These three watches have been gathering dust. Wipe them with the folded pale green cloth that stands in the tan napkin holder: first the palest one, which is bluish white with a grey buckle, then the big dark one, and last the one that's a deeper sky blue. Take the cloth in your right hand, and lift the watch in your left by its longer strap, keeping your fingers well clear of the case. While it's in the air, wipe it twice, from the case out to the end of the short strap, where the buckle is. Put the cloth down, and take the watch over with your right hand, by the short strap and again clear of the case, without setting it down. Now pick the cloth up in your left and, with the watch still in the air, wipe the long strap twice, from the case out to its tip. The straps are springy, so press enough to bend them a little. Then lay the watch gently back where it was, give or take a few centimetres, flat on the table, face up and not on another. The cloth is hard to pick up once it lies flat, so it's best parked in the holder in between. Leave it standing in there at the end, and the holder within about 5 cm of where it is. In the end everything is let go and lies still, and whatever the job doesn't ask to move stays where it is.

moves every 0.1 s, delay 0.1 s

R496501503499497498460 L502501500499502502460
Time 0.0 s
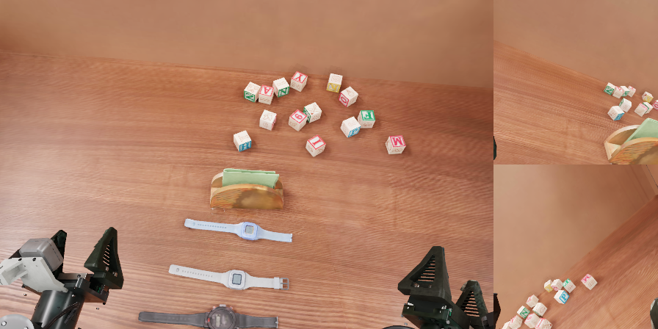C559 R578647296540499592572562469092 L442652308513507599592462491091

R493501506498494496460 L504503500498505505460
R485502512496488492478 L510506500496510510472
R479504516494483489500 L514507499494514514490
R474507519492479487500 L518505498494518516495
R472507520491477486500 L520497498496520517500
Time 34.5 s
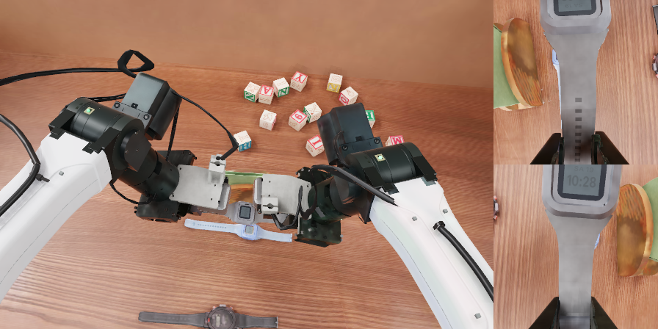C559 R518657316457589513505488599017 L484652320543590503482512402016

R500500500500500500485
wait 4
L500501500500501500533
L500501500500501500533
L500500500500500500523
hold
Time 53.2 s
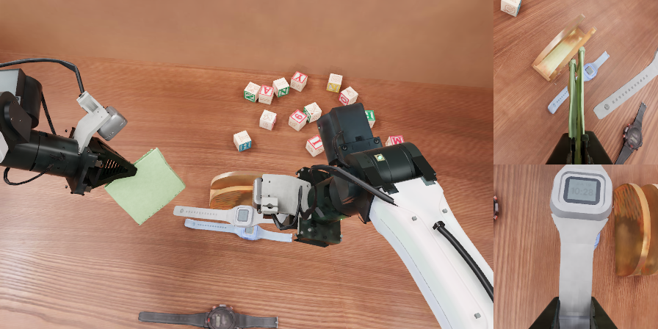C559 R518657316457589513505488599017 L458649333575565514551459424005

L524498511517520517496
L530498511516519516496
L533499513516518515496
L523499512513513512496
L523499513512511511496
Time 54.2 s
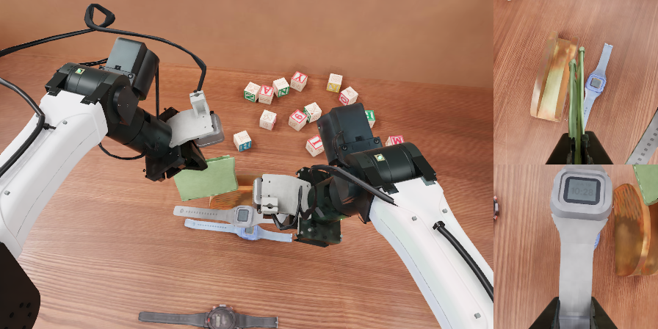C559 R518657316457589513505488599017 L487651338560580504518492402005

L523497514511508507496
L519497514510506507496
L517496513510506506496
L517495513510505506496
L515495510508505505496
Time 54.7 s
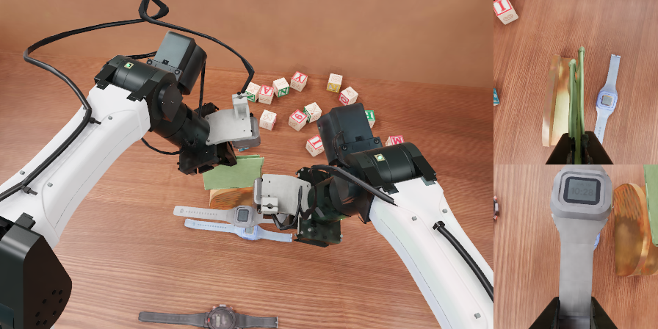C559 R518657316457589513505488599017 L499652341555584505507501400005

L512495510508504504496
L509495509507504504496
L507495508506503504496
L508495508506503504496
L507495507506503504496
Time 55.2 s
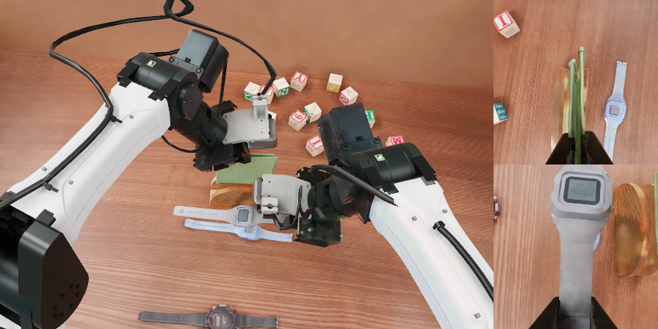C559 R518657316457589513505488599017 L504652342553585506502506400005

L507495507506503504496
L504495506505503503496
L501495506505502503496
L500495506504501503496
L499495505504501502496
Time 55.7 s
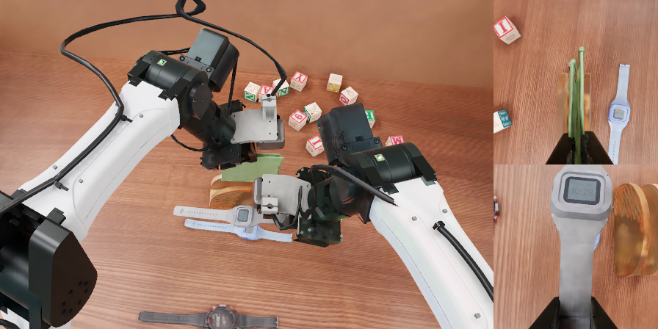C559 R518657316457589513505488599017 L506652343552585506500507400005

L500495505504501502496
L500495504504501502496
L500495504503500502496
L500497503
L499499502
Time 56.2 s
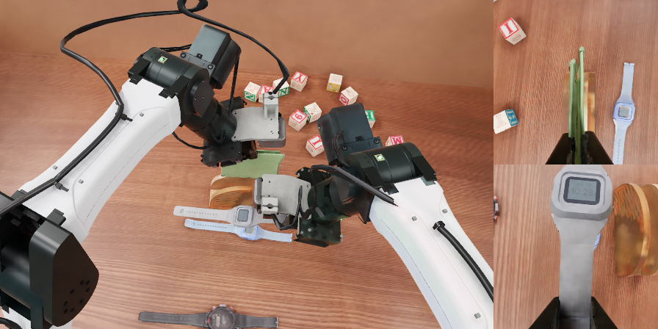C559 R518657316457589513505488599017 L506651344551586509499511401005

hold
hold
hold
hold
L498510497498498500496
L496519495495496500496
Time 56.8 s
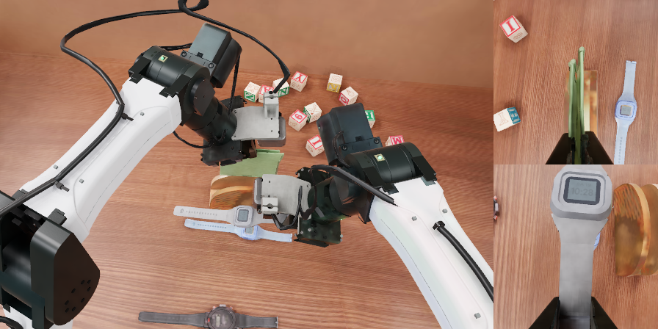C559 R518657316457589513505488599017 L505651344550586509499511401005

L497528499493496500496
L498527505492497500496
L499534504491498499496
L498542501489498499496
L497539499491498499496
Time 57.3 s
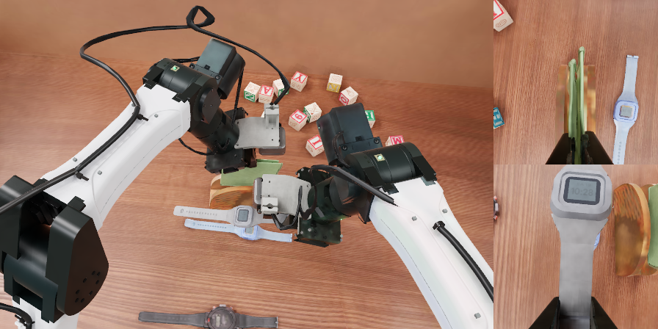C559 R518657316457589513505488599017 L506662345548588504500504400005

L496538497491498499496
L497533496493498498496
L497528496494498498496
L497518495495499498496
L497511495496499498496
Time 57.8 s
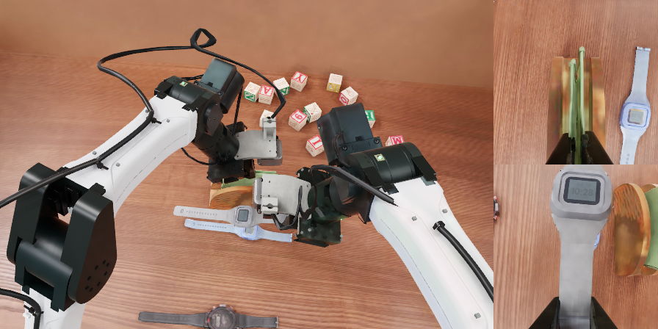C559 R518657316457589513505488599017 L506673346548588500501500400005

L497508496496499498540
L496507496496498498540
L496507496496498498528
L496507495496498499506
L497504497497499499500
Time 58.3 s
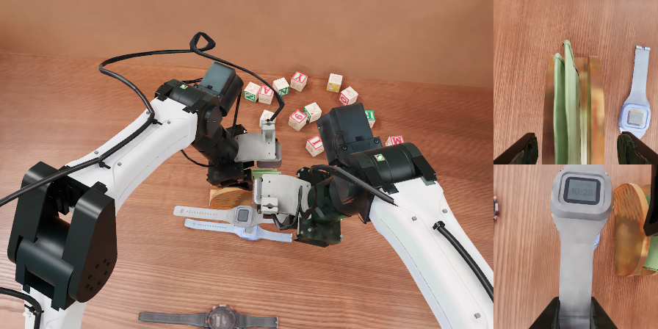C559 R518657316457589513505488599017 L505675345548588498501498400047

L499501498
hold
hold
L497489502501499499500
L495479504502499499500
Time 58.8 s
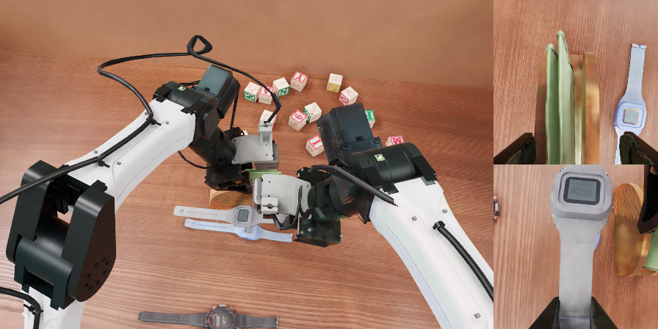C559 R518657316457589513505488599017 L505676344549587497501496400047

L486468501503500500495
L480457499504501500495
L485456503507501499500
R499508497499500501490 L483455497511503500500
R498516493499499503490 L478459488510504503500
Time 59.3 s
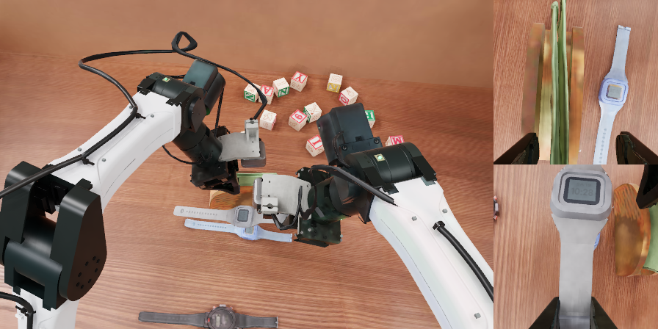C559 R518657316457589513505488599017 L498672342547588493504490401044

R498520490498499503490 L475467481508504506500
R497525485497499506490 L471475480507503508500
R496528483498499508490 L469482479507503509500
R495533478496499509490 L467484477506503510500
R497522483496499507490 L474484484506503508500
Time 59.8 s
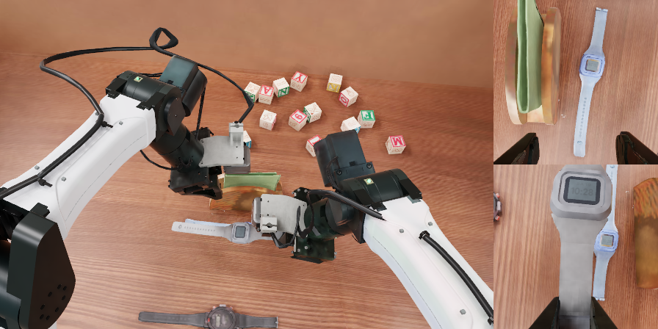C559 R517669312453588510504491599017 L490664334542591495503494400044

R497522484497499508490 L474484483506504508500
R496525485498499508490 L471486480506504508500
R496534479496499508490 L466485475506504509500
R497535478494499504490 L464483473506504509500
R498536477493499500490 L464484471506504510500
